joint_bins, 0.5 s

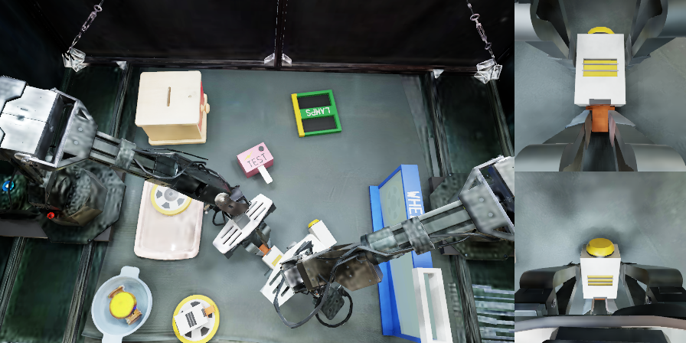R joints 20 26 5 -11 53 -112, -131 -19 25, 11 14 -98, -76 65 1, 40. L joints -3 19 28 -43 24 -106, -94 24 16, -32 -39 -86, -76 65 -1, 14. Camera -201 28 784, 36 2 -93, 4 -100 -1

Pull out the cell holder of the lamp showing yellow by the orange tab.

129 128 128 128 128 128 0 134 122 138 121 129 141 0
